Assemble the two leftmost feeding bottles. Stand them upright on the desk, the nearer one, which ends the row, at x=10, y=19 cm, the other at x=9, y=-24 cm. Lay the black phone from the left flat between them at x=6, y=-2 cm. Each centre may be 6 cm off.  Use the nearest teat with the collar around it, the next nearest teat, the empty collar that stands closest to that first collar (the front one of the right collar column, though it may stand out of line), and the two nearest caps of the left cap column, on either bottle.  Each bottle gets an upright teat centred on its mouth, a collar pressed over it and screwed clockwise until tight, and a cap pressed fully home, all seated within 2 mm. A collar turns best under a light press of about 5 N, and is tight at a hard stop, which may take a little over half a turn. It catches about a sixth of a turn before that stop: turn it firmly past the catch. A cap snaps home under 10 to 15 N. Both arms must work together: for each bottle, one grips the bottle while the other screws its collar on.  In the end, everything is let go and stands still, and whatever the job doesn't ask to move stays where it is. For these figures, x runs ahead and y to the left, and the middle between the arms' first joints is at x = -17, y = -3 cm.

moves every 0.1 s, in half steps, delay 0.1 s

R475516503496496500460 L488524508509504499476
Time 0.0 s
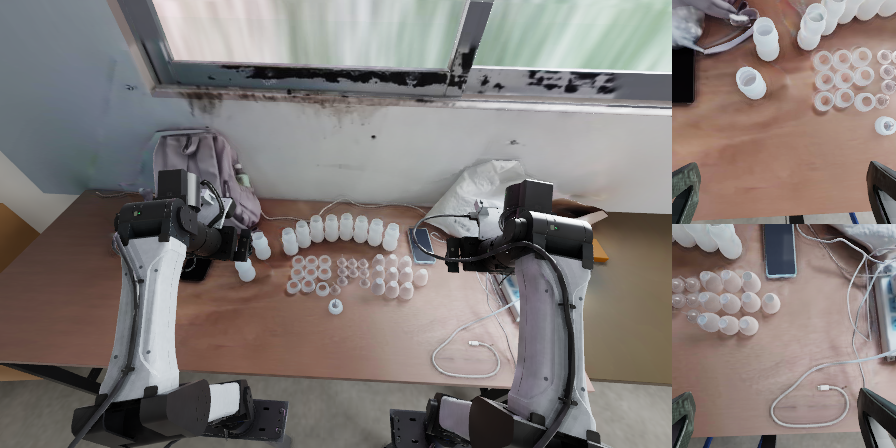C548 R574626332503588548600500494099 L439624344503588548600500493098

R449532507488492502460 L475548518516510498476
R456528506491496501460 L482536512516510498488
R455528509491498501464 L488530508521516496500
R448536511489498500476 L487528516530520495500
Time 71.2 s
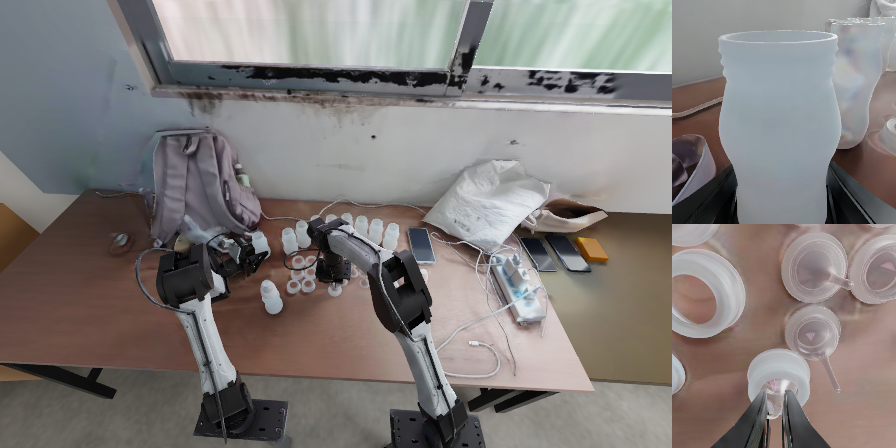C548 R499693356502600499600498492010 L436690395569510571572499430050

R502506496498500499495
R502506496500500500495
R502506496500500500495
R502506496499500497495
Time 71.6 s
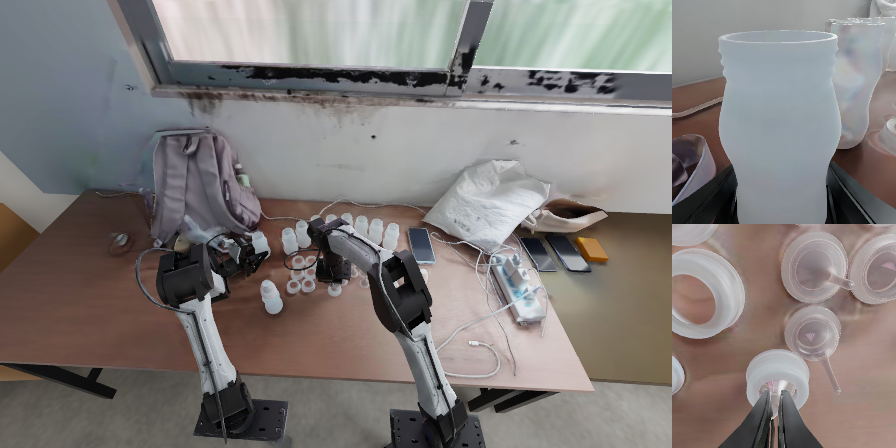C548 R499693356502600499600498492007 L436690395569510571572499430050

R503486497499500497505 L501478498
R503466497 L503456499
R507432499 L511414494497500503490
R507400505 L519374486500502506490
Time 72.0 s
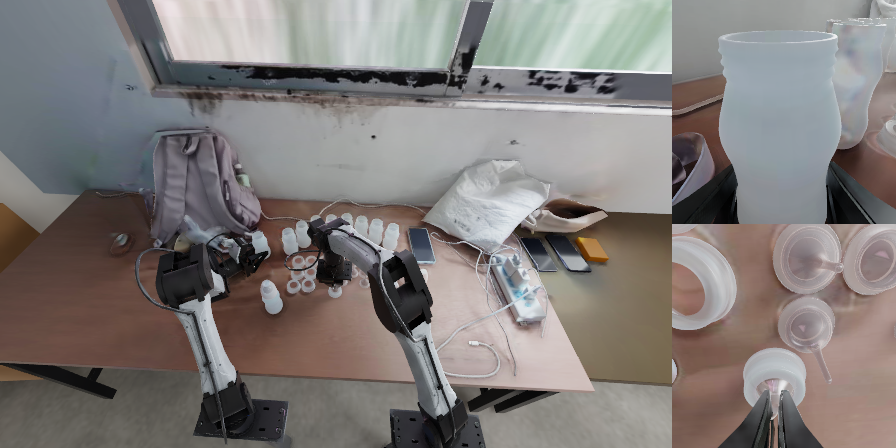C548 R501692354503600496600496492008 L436690395570511571572495431050

R517372511516498509500 L529336482508502512490
R532354507522494514500 L538332477511504515490
R562352491523486512500 L561358462506508516490
R585358477521478511500 L577378454508510516490
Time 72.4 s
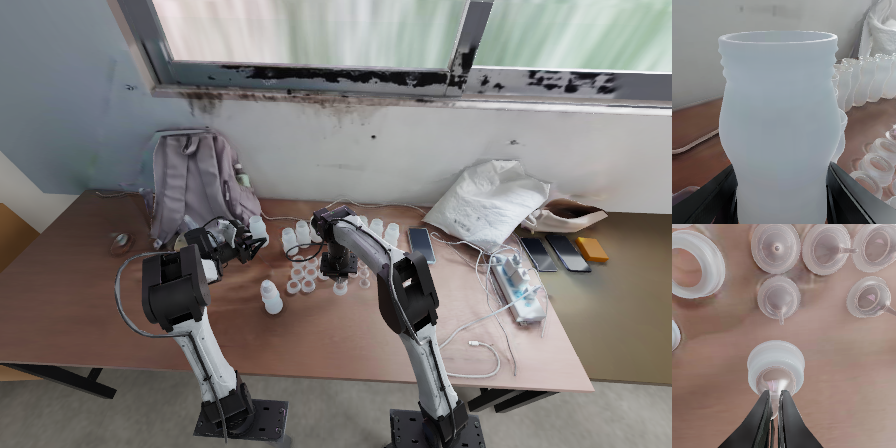C548 R505679353503600496600497493008 L439668392570516569571492430050

R592392467515474506500 L585414451511512515490
R584422465512472503500 L586446449510512513490
R575438466509472499500 L582476449503512508490
R548450472506478500500 L557488461500508504490
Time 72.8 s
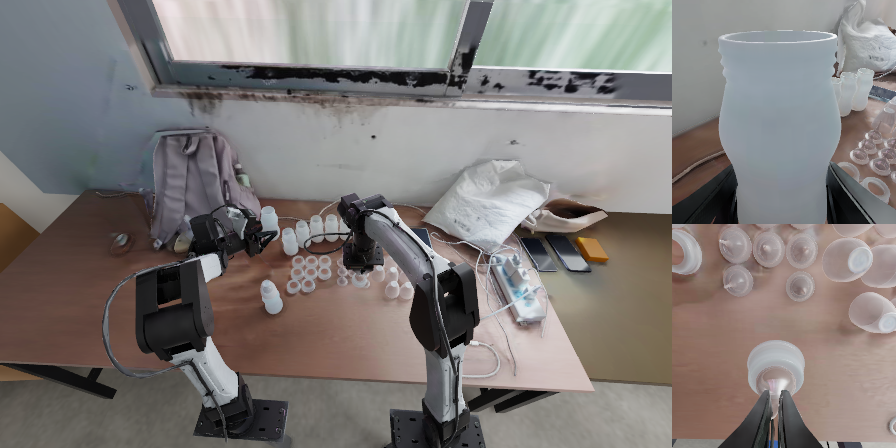C548 R520665349500600502600500502008 L453654386574519565566498425050

R547448476511480500500 L558488459502508505490
R552446474513480501500 L565490453502508505490
R562442471513478501500 L580490447503512503490
R548446479513482501500 L559490457503508503490
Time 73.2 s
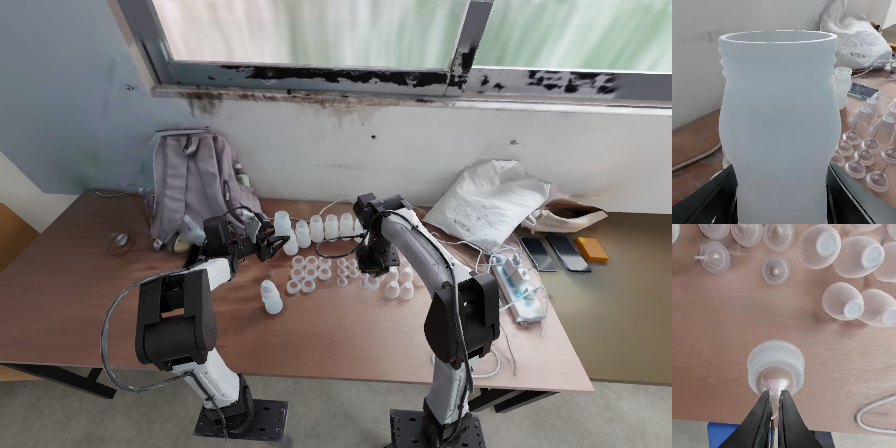C548 R528661345500600503599500511008 L463654381577521560562498421050

R541452478513484501500 L556490458501508503490
R541458474511484500500 L563490457501508503490
R550456473513484499500 L578488448501512503490
R537458479513488501500 L559490457502508501490
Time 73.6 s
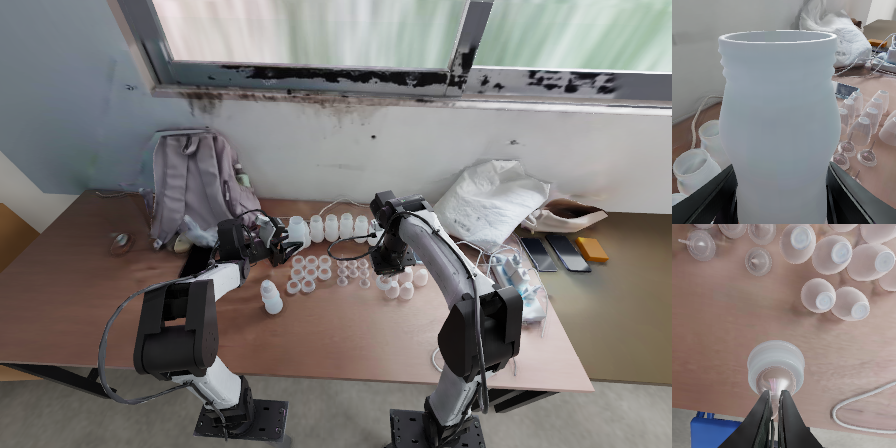C548 R536657342499600505598500518008 L474654376581522555557499418050

R534460480511488500500 L554490458502506501490
R534466480509490499500 L561494456500506500490
R540468476510490498500 L575492449499510502490
R528468479509492499500 L554492459500506500490
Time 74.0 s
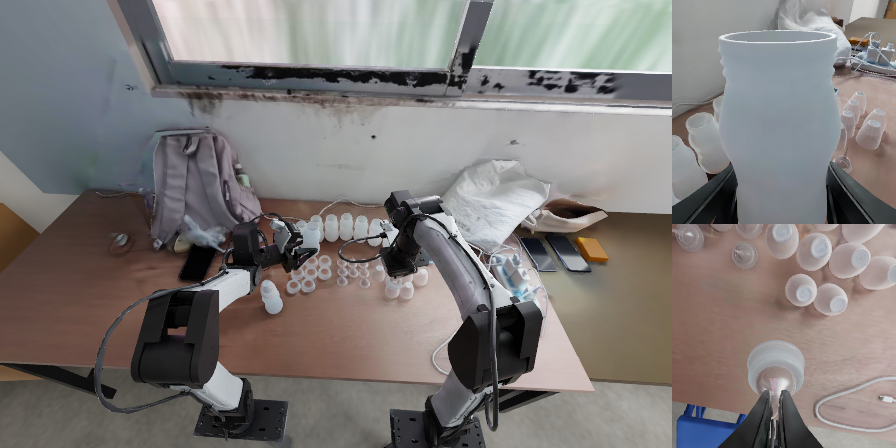C548 R542655340499600508598500522008 L485654370584523550552499414050

R525468480509492499500 L550498458502504501490
R527472481509494499500 L556506454500506500490
R533472477507494499500 L570508447500510500490
R525472482507494499500 L549504460
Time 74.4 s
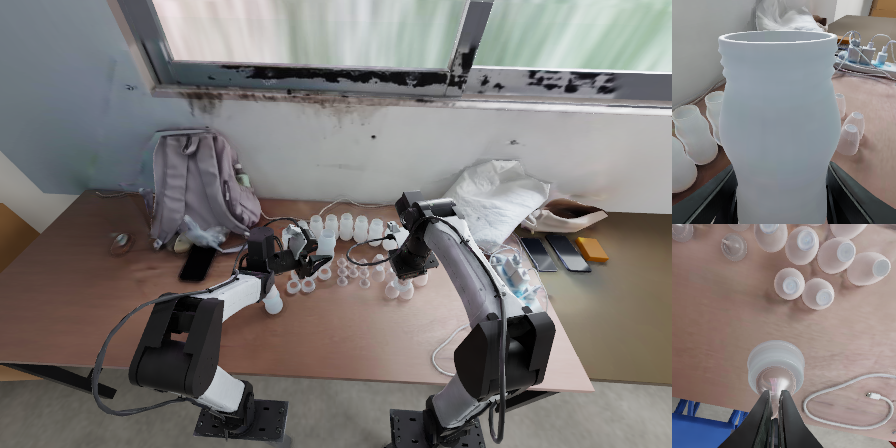C548 R547653339499600509597499524008 L495655365586523545546499411050

R520474482507494499500 L545510460501504498490
R521476481507496499500 L549518455503504499490
R525476480507496499500 L560530445498506499490
R520474482507498499500 L541530459
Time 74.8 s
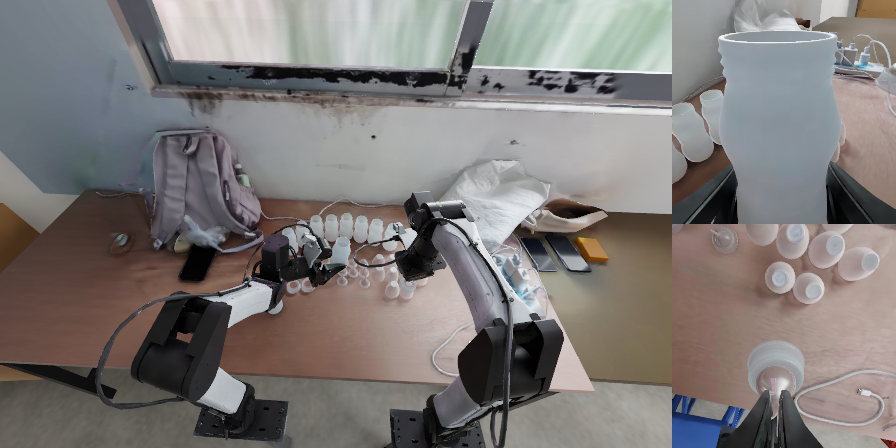C548 R550653337499600510597498526008 L505656358589521541542501409050

R518476483507498499500 L535542463496502500490
R518478482507498499500 L538554461496502498490
R520478482507498499500 L549570449494506500490
R515478485507498499500 L534560460491502501490
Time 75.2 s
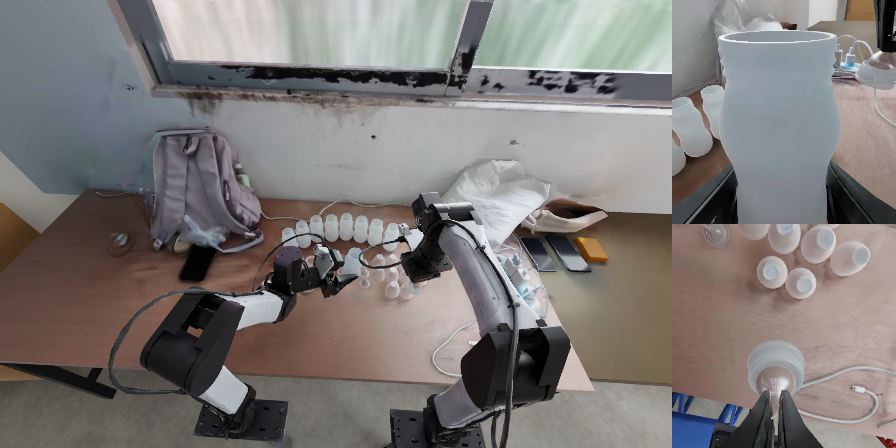C548 R553652336499599510596498526008 L513660353591518538538503407050

R512478486507498499500 L529558462491502501490
R513480484505498498500 L531558463494502498490
R517478485505498498500 L539574453492504499490
R512478486505498498500 L525566461490502502490
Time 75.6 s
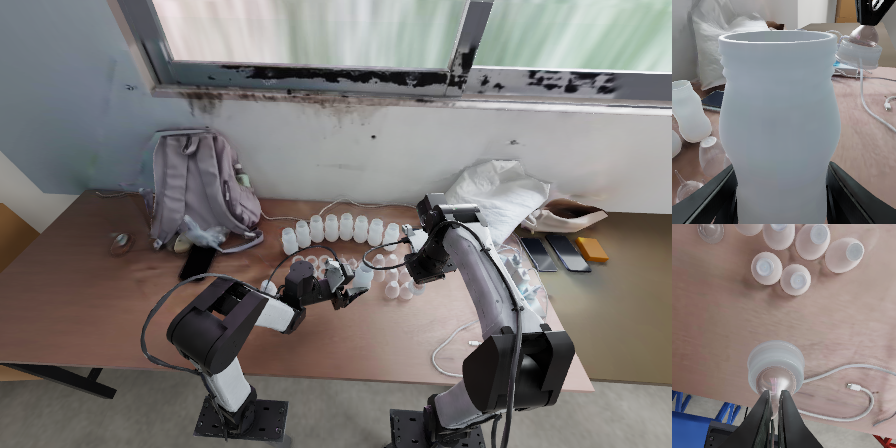C548 R555652335500599510596497527008 L520668347593516534534503406050

R512478486507498499500 L530558465491500501490
R512478486507498499500 L542548467496500498490
R515478485507500499500 L554560459494502498490
R510480487507500499500 L535544473494498500490
